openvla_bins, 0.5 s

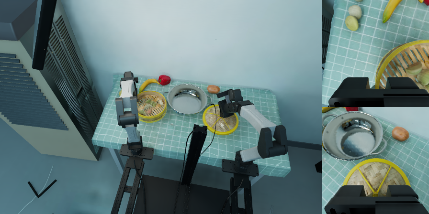R 374 52 1247, -23 6 97, 92 -32 24, 11. L -178 -3 1302, -2 35 94, 100 -5 4, 6. Camera 1155, -1 -60 -80

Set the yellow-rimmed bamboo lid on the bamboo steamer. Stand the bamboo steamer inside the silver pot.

129 116 111 128 128 128 0 191 85 120 129 130 128 0
